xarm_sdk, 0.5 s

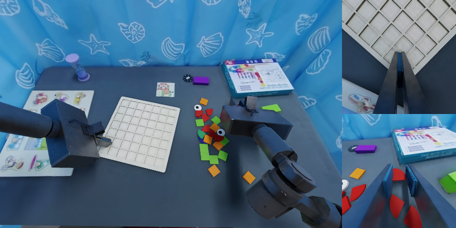R 488 -175 39, 83 -6 -56, -8 -100 -2, 22. L 353 237 19, 17 -28 -94, -87 -50 0, 0. Camera 199 48 468, 50 -1 -87, 1 -100 1
right.set_servo_cartesian([487.6, -175.2, 38.6, -177.7, -56.2, -6.6])
right.set_gripper_position(256)
left.set_servo_cartesian([353.5, 237.1, 19.4, -179.7, -19.4, -60.0])
left.set_gripper_position(0)

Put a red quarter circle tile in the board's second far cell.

right.set_servo_cartesian([500.7, 30.8, 52.7, -166.8, -64.2, 8.6])
right.set_gripper_position(0)
